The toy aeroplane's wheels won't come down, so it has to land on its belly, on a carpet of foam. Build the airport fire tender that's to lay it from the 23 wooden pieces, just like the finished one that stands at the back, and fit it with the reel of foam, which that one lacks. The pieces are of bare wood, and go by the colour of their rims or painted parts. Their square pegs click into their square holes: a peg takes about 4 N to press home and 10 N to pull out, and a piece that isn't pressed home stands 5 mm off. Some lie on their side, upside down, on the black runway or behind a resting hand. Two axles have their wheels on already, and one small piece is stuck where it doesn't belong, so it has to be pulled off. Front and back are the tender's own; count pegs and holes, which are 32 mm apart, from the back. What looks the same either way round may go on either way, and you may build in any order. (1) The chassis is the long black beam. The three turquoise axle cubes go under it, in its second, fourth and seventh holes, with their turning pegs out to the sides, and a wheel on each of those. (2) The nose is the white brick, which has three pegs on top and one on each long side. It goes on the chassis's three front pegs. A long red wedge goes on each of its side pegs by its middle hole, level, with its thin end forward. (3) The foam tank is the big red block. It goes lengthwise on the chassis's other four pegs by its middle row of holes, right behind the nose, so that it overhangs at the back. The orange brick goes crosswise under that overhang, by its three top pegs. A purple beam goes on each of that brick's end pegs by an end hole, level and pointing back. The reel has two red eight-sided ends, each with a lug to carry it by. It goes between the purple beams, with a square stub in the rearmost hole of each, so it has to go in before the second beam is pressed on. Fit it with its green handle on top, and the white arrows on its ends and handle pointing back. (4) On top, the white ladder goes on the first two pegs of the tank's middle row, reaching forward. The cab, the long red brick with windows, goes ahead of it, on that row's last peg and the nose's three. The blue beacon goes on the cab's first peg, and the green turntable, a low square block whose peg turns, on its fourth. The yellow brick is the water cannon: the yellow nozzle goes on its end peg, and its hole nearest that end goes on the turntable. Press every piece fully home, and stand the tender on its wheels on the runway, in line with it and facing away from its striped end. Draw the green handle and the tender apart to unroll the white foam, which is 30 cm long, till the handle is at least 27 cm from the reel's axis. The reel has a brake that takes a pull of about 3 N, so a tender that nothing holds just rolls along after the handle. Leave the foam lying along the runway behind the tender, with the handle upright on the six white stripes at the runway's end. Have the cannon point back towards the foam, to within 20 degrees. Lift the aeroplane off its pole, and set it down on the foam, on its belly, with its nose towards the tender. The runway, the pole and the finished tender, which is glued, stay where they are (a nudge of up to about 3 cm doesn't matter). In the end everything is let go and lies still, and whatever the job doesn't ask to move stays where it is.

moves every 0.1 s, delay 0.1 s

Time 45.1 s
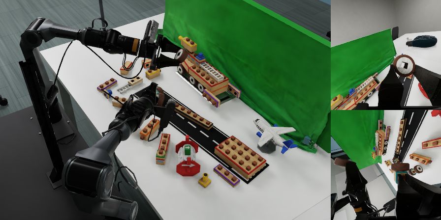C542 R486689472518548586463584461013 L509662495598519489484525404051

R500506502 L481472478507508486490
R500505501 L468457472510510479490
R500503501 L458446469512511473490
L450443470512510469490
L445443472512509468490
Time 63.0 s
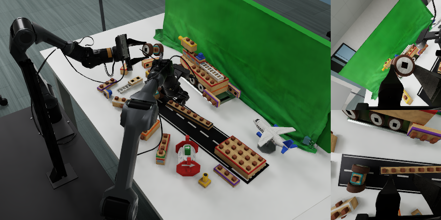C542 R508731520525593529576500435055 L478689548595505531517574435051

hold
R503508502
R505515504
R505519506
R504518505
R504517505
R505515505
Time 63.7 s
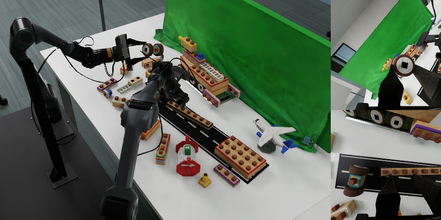C542 R509735521524593529576500436055 L478689548595505531517574435051

R506514505
R506513505
R507513505
R507512505
R507512505
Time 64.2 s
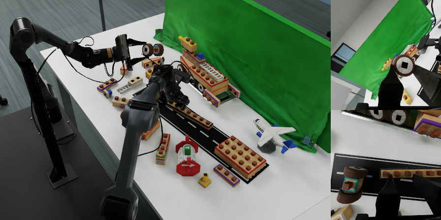C542 R509739522524593528577500436055 L478690548595505531517574435051

R506509505
R506506504
R505505503
R504504502
R504505501501500500460
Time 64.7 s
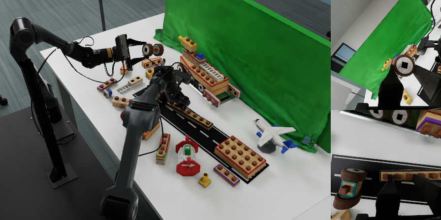C542 R510740523524593529577500436055 L478690548595505531517574435051

R504505501501501500460
R503504501501500500460
R502505500500500500460
R501505499500500500460
R500505499
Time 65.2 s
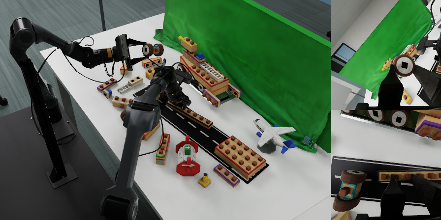C542 R511740524525592530577500436045 L478690548595505531517574435051

R500504499
R500504499
R500504499
R500503499
R500503499
R499503499
R500503499
R500503499
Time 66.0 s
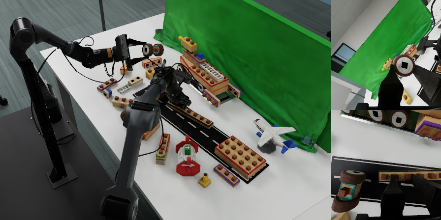C542 R511740524525592531577500436045 L478690548595505531517574435051

R500502499
R500502499
R500502499
R500502499
R500502499
R500502499
R500502499
R500490499 L499508500498497505490
R500479499 L498515500496495509490
R499459489504511509490 L495531490491494518490
R499440479510521518490 L492542480486495525490
R496422471515530525490 L490546458482503528490
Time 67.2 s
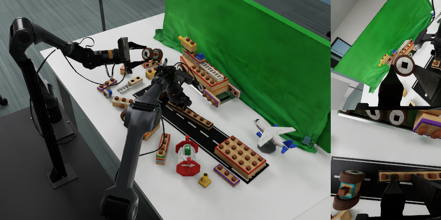C542 R511738520519594528570506429045 L477698546590523536510571430051

R492410468519533528490 L489546441479510528490
R486409465518533529490 L488537436480513523490
R480414462517532530490 L487528440483514519490
R472430457514531533490 L490516458488510512490
R466443453512531536490 L493507473493507507490
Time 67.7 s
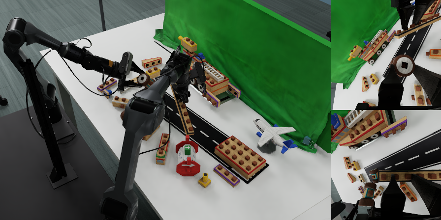C542 R509712507500592540522539411045 L473713527582555517482552416051

R463462452509529536490 L495502481495505503490
R462475454507527535490 L496499483496504502490
R463486457506526532490 L494500468491508504490
R465491459506526530490 L491503453487513506490
R467493463505526528490 L485501435483520508490
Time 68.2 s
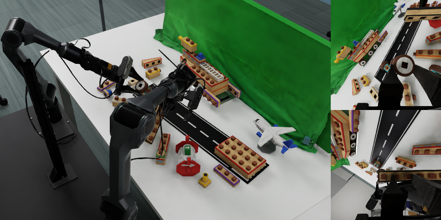C542 R495707484473582551455536418045 L471715517579562505472542413051

R469493465505526527490 L481498423481525507490
R475492473504522521490 L478489415479528505490
R480491479504518517490 L476483413478528503490
R488488490504510508490 L483480427483522501490
R493485498505504502490 L491479441488516500490
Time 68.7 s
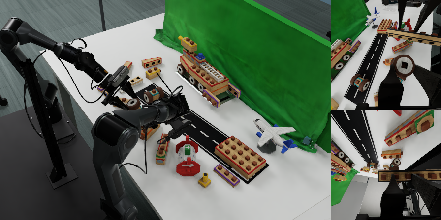C542 R486710472466573559425517437045 L465713491570564469446519418051

R496484502505500499490 L497482462493510500490
R497484502504499498490 L499488475495506501490
R497484502504499498490 L497496484497504501490
R496484502504499498490 L496500488498504502490
R497486502503499498490 L495501490499504502490
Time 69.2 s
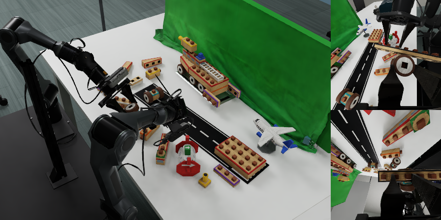C542 R486709471467572561422516439045 L466708480569560459440515421051

R498490502502499499490 L495501491499503502490
R499493502 L495500491499504501490
R498497501 L496500492499504501490
R498499500 L496500494499503501490
L497500495
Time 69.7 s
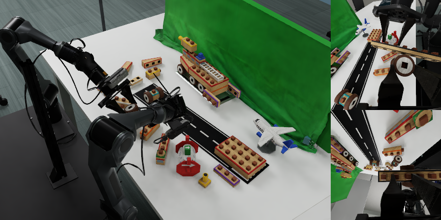C542 R486706472469571563422519440045 L466708479568560458439514422051

L498500496
L499500498
hold
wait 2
L501502501497499499490
L501505501493498499490
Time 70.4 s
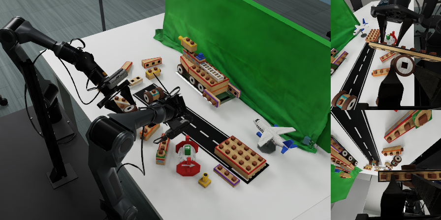C542 R485706471468571563422519440045 L465707477567560456438513423051

L502505500495499500490
L501506499497499501490
L500505498
L500503499
L500503500
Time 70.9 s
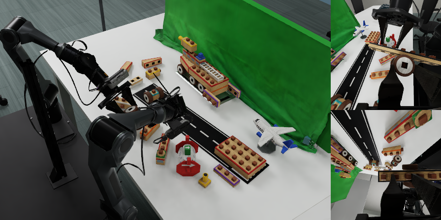C542 R485706471468571563422519440045 L466708476568557453439509422051

L500503501
L500503501
L500502501
L500502501
L500502501
L500502501
L499502501
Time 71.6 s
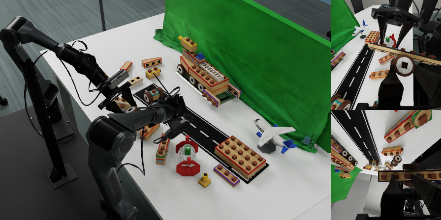C542 R485706471468571563422519440045 L466708476567557453438509422051

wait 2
L498503504
L497504506
L497504508500499501490
L498502507
L499499502
L500497497
L500497496
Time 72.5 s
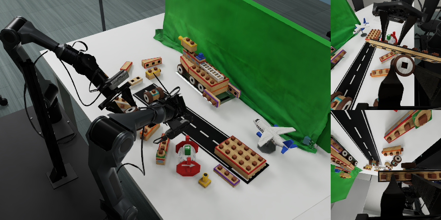C542 R485706471468571563422519440045 L466710478567558455439509421051

L501496496
L502496498
L502496499
L503496500
L503495500
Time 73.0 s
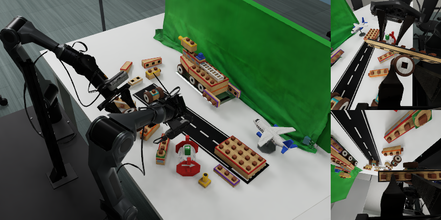C542 R485706471468571563422519440045 L465710476566559454439507421051

L503496500
L502497501
L502498501
L501498501
hold
hold
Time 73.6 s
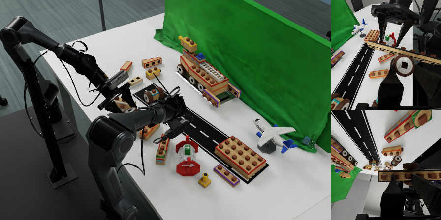C542 R485706471468571563422519440045 L466709476567558454439508421051

hold
L499501503
L499501506
L498501506
L499500502
L499500496
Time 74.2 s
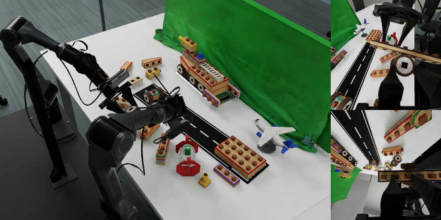C542 R485706471468571563422519440045 L466709478568558455440509420051

L499499494
L499499495
L499499495
L499500496
L500500498
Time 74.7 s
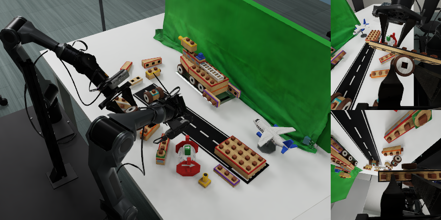C542 R485706471468571563422519440045 L466709477568558454439508421051

L500501499
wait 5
L498501501
L496502504
L496502504
L497501501
L498500498
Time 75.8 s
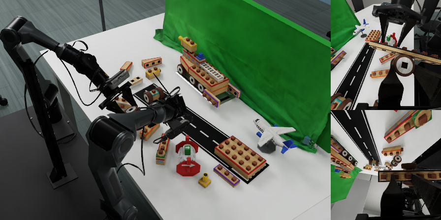C542 R485706471468571563422519440045 L466709477568558454439509421051

L499500497
L500499497
L500499498
hold
hold
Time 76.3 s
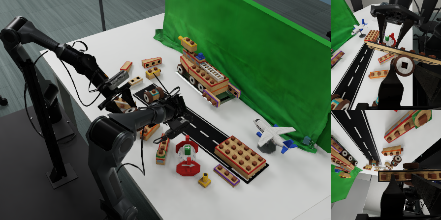C542 R485706471468571563422519440045 L466709476567558453438508422051

hold
hold
hold
hold
hold
hold
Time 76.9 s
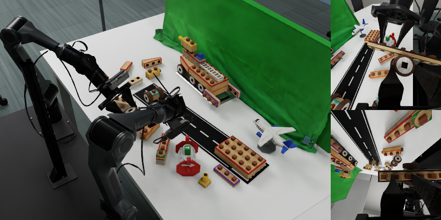C542 R485706471468571563422519440045 L466709476567558454439508421051

L500499499
L501499498
L501499498
L501499498
L501499498
L501499498
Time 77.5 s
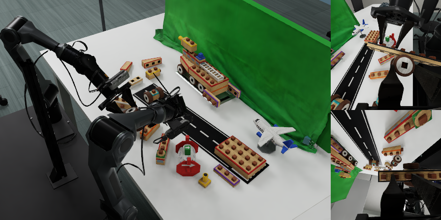C542 R485706471468571563422519440045 L466708475567558454439508421051

L501500499
hold
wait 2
R499500501 L502497497
R498500501 L503495494499501500490
L502496495
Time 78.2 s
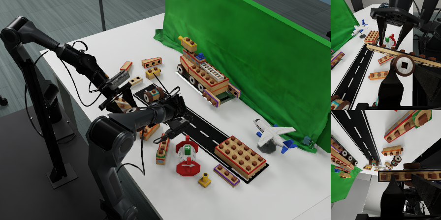C542 R485706471468571563423519440045 L467708475567558454439508421051

R498500502 L501494493
R497500503501500501490 L501492491498502499490
R496500504 L501490489498502499490
R496500504 L501491490498502499490
R494501505501500502490 L501489489497502499490
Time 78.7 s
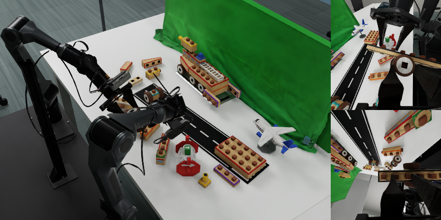C542 R485706471468571563423519439045 L468708474567559454439508421051

R493501505501500503490 L500488489497503498490
R493501505500500503490 L500488489497503498490
R493501505500500503490 L500487489497503498490
R493501505500500503490 L501487490497502498490
R493501505501500503490 L501488490497502498490
R493501505501500503490 L501487490497503498490
R493501505500500503490 L501487490497503498490
R493501505500500503490 L500487490497503498490
R493501505500500504490 L500487490497503498490
R493501505500501503490 L501487490497502498490
R493501505500501503490 L501488490497502498490
R493501506501501503490 L500488490497503498490
R493501505500500504490 L500487490497503498490
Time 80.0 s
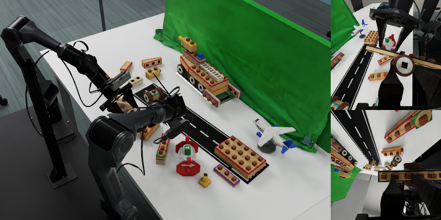C542 R485706471468571563423519439045 L468707474567559454439508421051

R493501505500500503490 L500487490497503498490
R493501505500500503490 L500487490497502498490
R493501505500501503490 L500488490497503498490
R493501505500501503490 L500488490497503498490
R493501505500500504490 L500487490497503498490
R494500504500500503490 L500490492497502498490
R496500503 L500493494498502499490
R498500502500501501490 L500495496
R499500501 L499497497499501500490
R500499500500500500490 L499499499
R501499499 L499500500499500500490
hold
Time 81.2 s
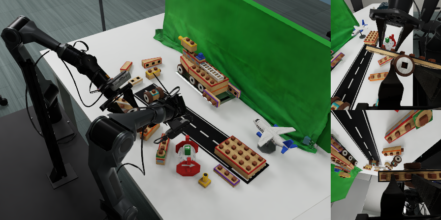C542 R486706471468571563423520439045 L468707474567558454439509421051

hold
L498500499499500501523
L498500499499501501523
L498500499499500501518
hold
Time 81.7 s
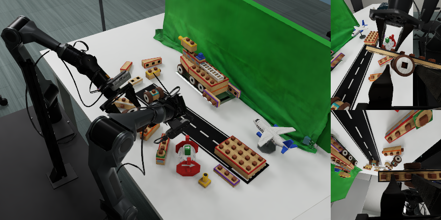C542 R486706471468571563423520439045 L468707474567558454439509421072

hold
hold
hold
hold
hold
